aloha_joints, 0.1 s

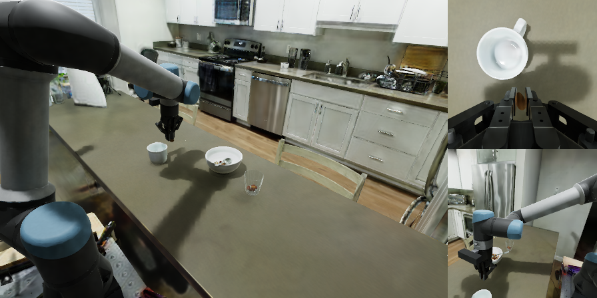R joints -161 -72 100 -119 -85 -74, 499 334 141, -1 8 -100, 100 6 -1, 12. Camera -19 -499 613, 63 61 -48, 71 -70 4
[-2.811, -1.257, 1.747, -2.075, -1.491, -1.300, 0.14]

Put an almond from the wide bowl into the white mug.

[-2.667, -1.232, 1.708, -2.045, -1.571, -1.157, 0.00]
